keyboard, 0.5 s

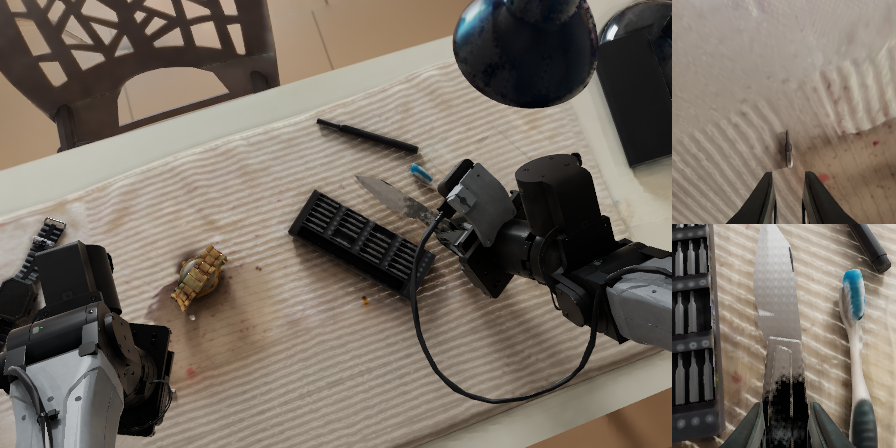R 135 795 259, -53 74 40, 62 2 78, 24. L -194 775 82, 1 100 0, 9 -1 100, 16. Camera 824, 0 95 32, 100 0 0

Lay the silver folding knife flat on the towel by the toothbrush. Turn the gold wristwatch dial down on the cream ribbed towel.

R> a1 f1 x11 L> x1
